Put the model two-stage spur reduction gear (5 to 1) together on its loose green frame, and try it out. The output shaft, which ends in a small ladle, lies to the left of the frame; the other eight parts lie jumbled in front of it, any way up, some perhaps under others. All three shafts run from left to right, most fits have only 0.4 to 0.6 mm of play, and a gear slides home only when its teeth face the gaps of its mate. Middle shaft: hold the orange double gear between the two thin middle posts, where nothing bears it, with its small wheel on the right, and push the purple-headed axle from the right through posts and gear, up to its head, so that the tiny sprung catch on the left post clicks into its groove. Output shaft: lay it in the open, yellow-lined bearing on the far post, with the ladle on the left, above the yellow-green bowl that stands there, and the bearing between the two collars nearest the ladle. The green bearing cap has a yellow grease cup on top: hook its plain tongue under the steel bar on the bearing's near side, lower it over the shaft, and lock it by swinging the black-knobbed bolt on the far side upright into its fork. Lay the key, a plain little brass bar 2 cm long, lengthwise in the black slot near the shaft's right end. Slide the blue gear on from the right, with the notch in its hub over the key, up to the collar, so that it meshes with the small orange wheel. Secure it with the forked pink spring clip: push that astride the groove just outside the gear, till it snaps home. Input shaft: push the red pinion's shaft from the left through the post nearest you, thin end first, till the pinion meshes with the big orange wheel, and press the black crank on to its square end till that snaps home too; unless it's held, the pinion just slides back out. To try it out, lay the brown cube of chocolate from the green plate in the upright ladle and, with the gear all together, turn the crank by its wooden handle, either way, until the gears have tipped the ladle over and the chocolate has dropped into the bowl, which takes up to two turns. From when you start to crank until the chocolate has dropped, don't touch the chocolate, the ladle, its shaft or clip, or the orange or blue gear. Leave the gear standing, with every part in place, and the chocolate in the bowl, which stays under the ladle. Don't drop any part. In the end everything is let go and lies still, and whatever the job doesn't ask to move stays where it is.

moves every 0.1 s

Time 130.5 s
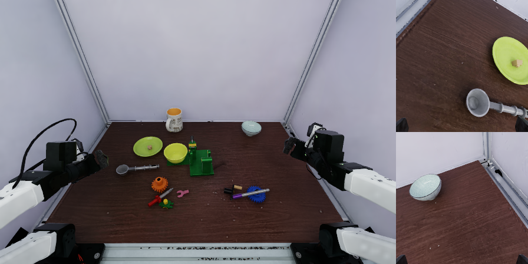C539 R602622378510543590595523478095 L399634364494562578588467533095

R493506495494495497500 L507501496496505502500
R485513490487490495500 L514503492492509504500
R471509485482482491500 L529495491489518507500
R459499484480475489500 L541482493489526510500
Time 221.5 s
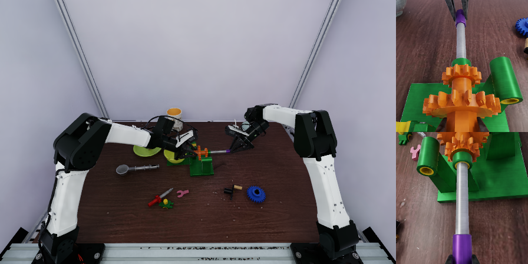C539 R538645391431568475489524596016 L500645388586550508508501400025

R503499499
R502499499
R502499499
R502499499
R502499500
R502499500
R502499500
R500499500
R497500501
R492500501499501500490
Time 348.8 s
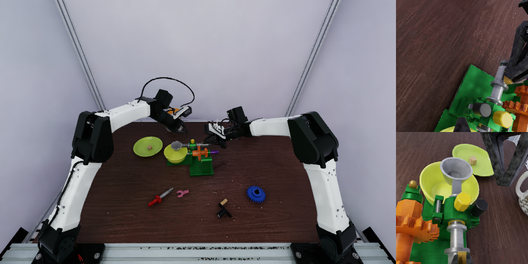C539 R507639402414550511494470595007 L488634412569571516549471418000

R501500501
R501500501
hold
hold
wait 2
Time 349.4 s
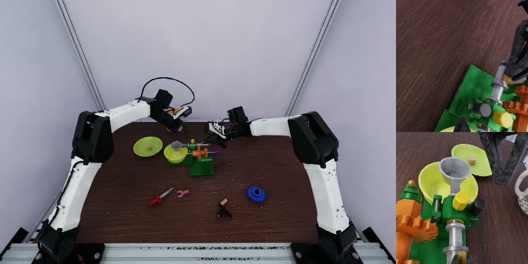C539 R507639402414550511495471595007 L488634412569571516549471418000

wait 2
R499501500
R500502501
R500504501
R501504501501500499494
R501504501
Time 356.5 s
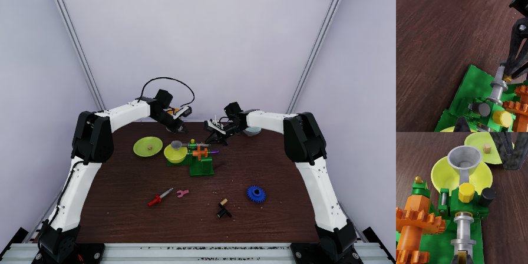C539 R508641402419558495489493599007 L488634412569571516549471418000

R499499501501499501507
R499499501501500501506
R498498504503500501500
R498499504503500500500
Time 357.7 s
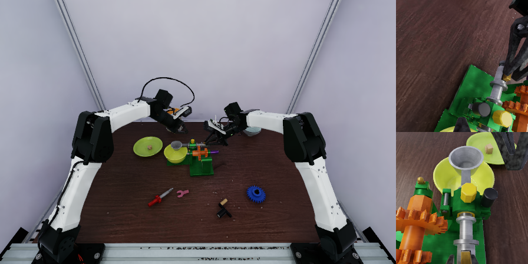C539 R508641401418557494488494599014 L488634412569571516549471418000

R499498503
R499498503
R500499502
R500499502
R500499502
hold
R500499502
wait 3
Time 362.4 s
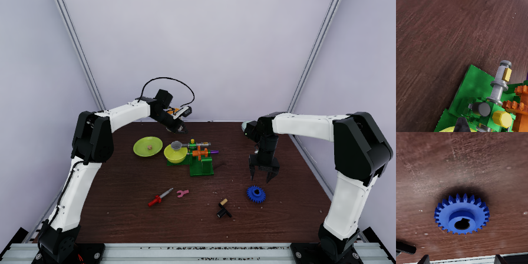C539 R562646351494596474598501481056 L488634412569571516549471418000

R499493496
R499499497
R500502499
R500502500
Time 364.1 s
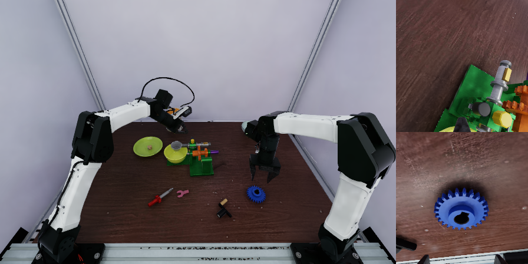C539 R562645350494596474598501480056 L488634412569571516549471418000

R494512507504508503500
R494523503503510503500
R495530498502511503500
R497531494501509502500
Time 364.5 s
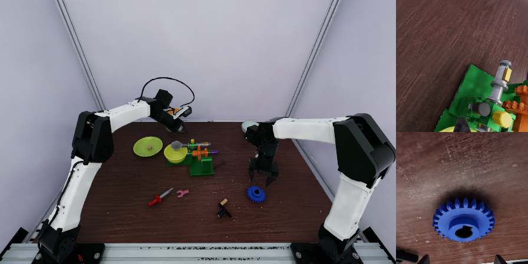C539 R562652349492596475597501474056 L488634412569571516549471418000

R497529493501506501500
R496522497502504501500
R495518498502502501500
R496513498
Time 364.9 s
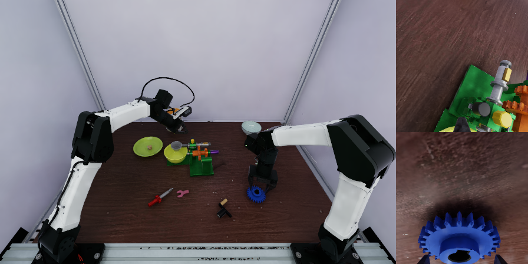C539 R562659347491596475596501471056 L488634412569571516549471418000

R497509497500501501500
R497505498
R497503499
R498502498
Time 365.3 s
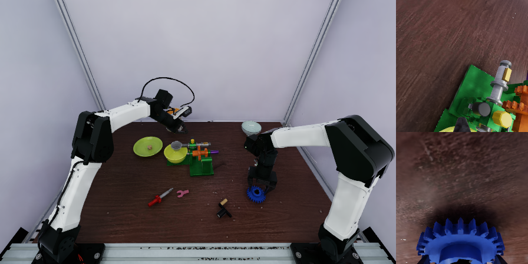C539 R561660347491596475596502470056 L488634412569571516549471418000

R498502498
R498502498
R498501498
hold
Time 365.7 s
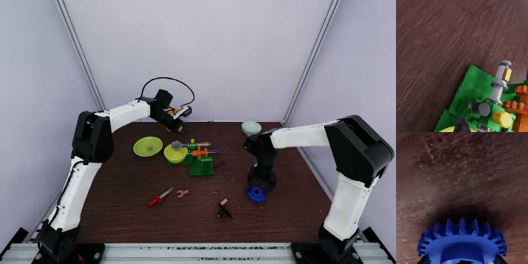C539 R561661346490596475595502470056 L488634412569571516549471418000

hold
hold
hold
R501500500500500500469
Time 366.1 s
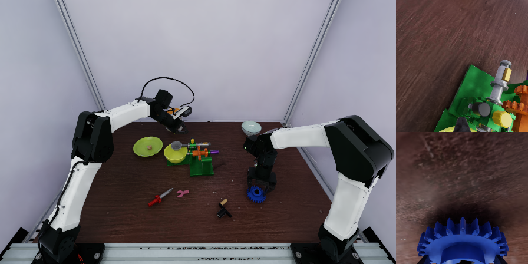C539 R561661346490596475595502470051 L488634412569571516549471418000

R501500500500500500469
R500500500500500500479
R500500501500499500490
R500500501500499500490
R500500501500500500490
R501499500
R502499499499500499490
R503492496498499499490
R505486493496499498490
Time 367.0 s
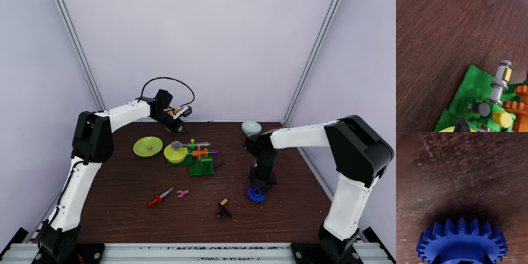C539 R561661346490596474595501470035 L488634412569571516549471418000

R497475500499494505490
R488464509503488512490
R474461531513475528490
R465461547521464541490
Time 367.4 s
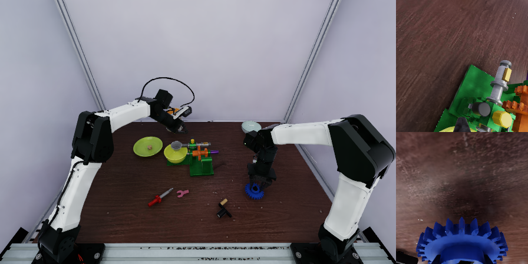C539 R557655348483595474597513482035 L488634412569571516549471418000

R466466558529456548490
R468469567536452552490
R471470570544450551490
R473470571550449550490
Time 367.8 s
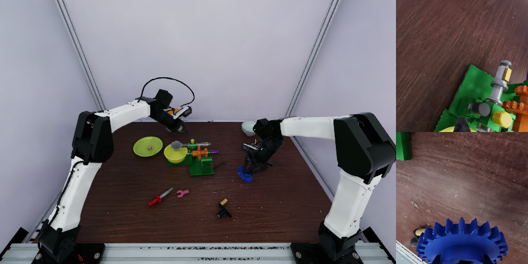C539 R552650365450585485582552526035 L488634412569571516549471418000

R475468569557450547490
R476464569563451546490
R475463568569455543490
R474463567572458541490
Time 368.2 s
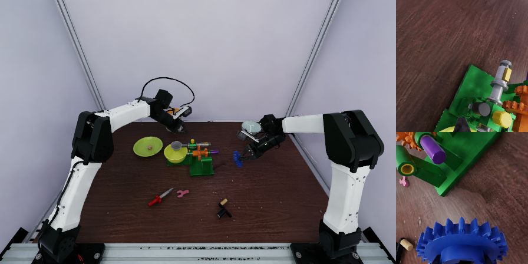C539 R547647383424565496539550577035 L488634412569571516549471418000

R471468560572462537490
R468471555570466534490
R467476546564472529490
R468479540557476526490
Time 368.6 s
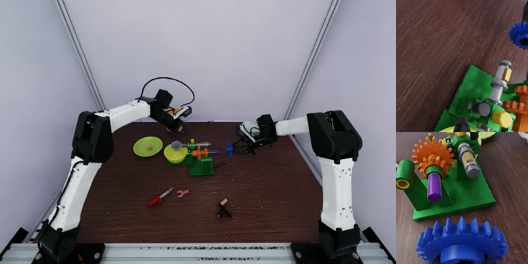C539 R539647398410544501505508600035 L488634412569571516549471418000

R469482531547482521490
R467484523539484518490
R469484513528488514490
R472483509521491511490
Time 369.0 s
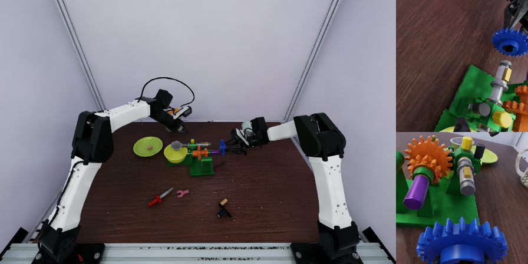C539 R531649403406533501494480598035 L488634412569571516549471418000

R477481507515494508490
R481480506511496507490
R485481504508496506490
R488484504506497505490
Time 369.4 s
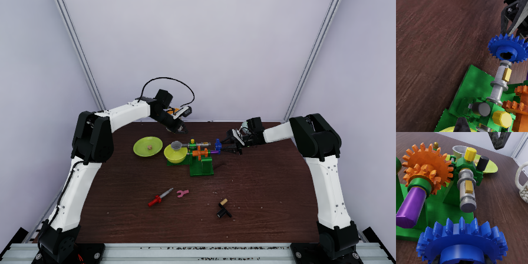C539 R526648403405530500491473596035 L488634412569571516549471418000

R492486504505497504490
R495486504505498504490
R496486505505498504490
R496486505505498504490
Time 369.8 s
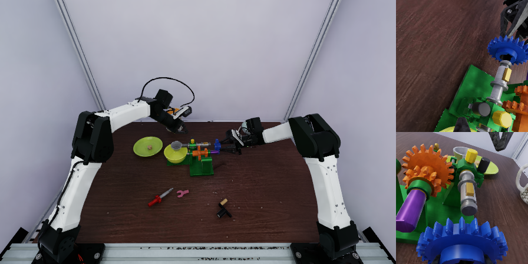C539 R525648403405530500491472596035 L488634412569571516549471418000

R496486504505498504490
R497487504504498504490
R497489502503498503490
R498493501
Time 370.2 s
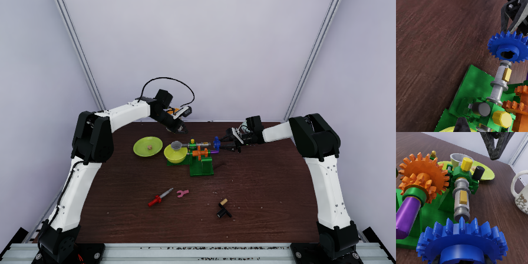C539 R525645404404527500491469594035 L488634412569571516549471418000

R499497499
hold
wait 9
R500501501501501500490
R499500503502502500490
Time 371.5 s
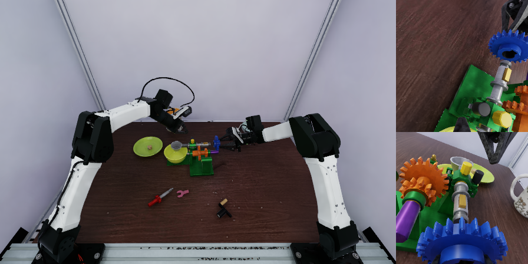C539 R524644404404526499490468594036 L488634412569571516549471418000

R496500502503502501490
R493500502504502501490
R492500500504502501490
R492501500504502500490
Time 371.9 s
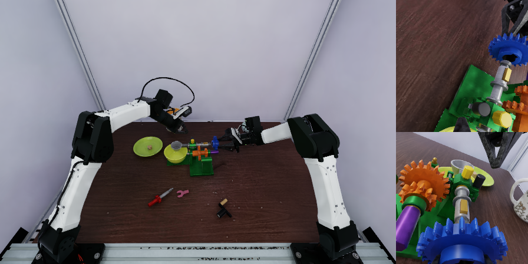C539 R522644403403525499490465593036 L488634412569571516549471418000

R495502501503502500490
R498502503503502499490
R500501504502503499490
R501502504501503499490
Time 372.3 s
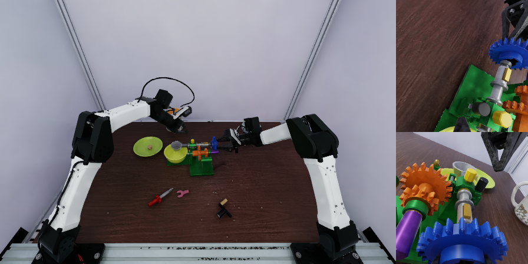C539 R521644403403524499490464593036 L488634412569571516549471418000

R501502504501503499490
R501502504501502499490
R501502504
R501501503
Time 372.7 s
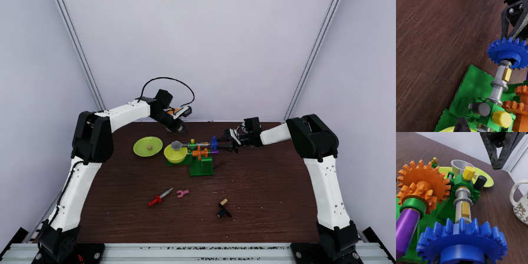C539 R521644403403525500491464593036 L488634412569571516549471418000

R501501502
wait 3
R500500501
hold
R498500501
R497500501
R495500501
R494500500
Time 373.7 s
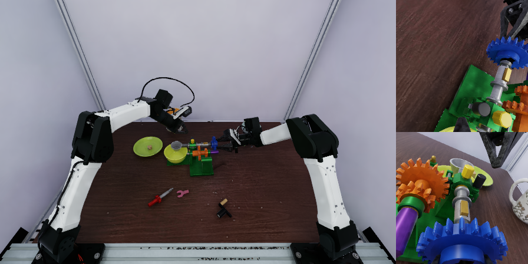C539 R521645404403525501492464593036 L488634412569571516549471418000

R493500500
R493500500
R494500500
R495500500
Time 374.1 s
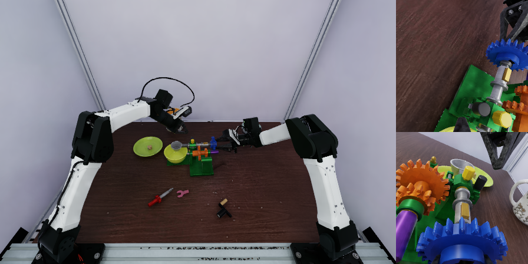C539 R520645403403525501491463592036 L488634412569571516549471418000

R496500501
R496500500
R496500500
R497500500
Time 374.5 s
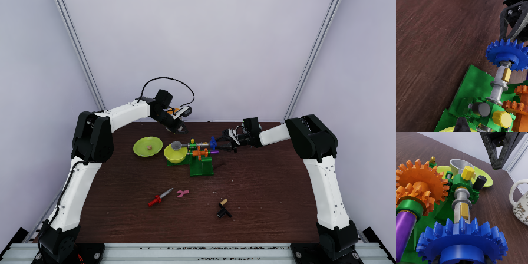C539 R520645404403525501492463593036 L488634412569571516549471418000

R497500500
R497499500
R497500500
R498499500
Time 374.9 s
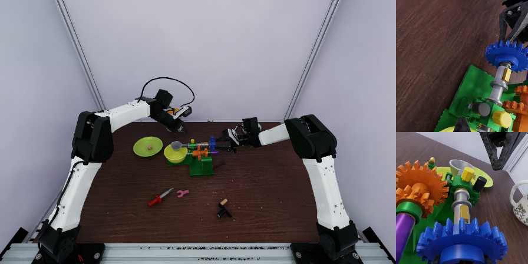C539 R519645403403525501491463593036 L488634412569571516549471418000

hold
R503500501
R503500501
R503500502
R503500501
R503500501
R502500501
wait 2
R499500500
R497500500501501500490
R495499500
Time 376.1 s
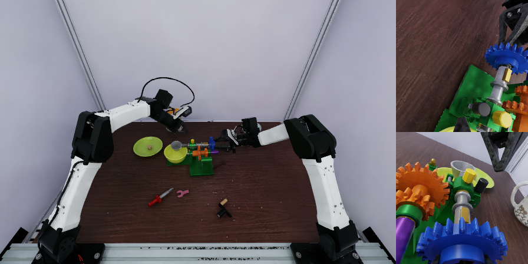C539 R518645403403525501491463593036 L488634412569571516549471418000

R494499500
R493500500
R491500499502501500490
R490501498
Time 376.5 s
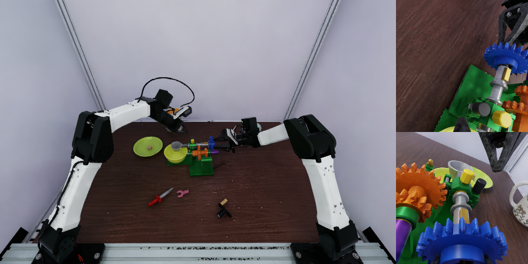C539 R518644404403525502492463593036 L488634412569571516549471418000

R491501498
R493502497
R495503497500501500490
R494504496496500500490
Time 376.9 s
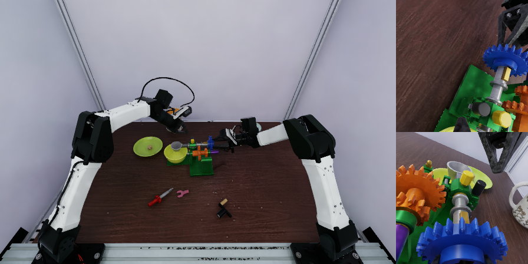C539 R517644404403525502492463593035 L488634412569571516549471418000

R494505495492500500490
R492504495488500499490
R491503494484500499490
R490501496485499499490
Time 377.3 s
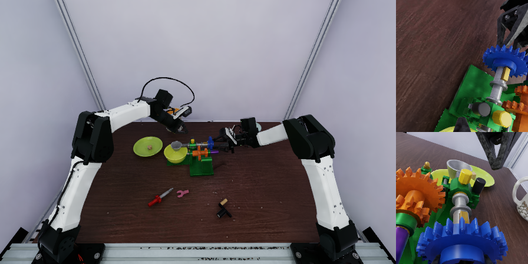C539 R517645403403525501493472596035 L488634412569571516549471418000

R489500497488499499490
R489500497492499499490
R489500497496499499490
R490500497
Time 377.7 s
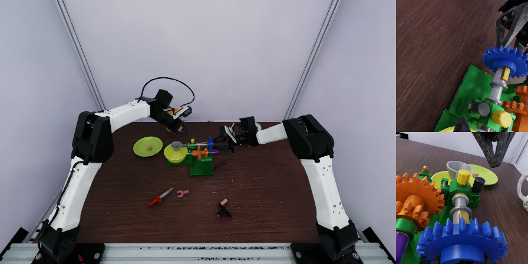C539 R517645403403526499493480598035 L488634412569571516549471418000

R490500498
R490500497
R490500498
R490500498
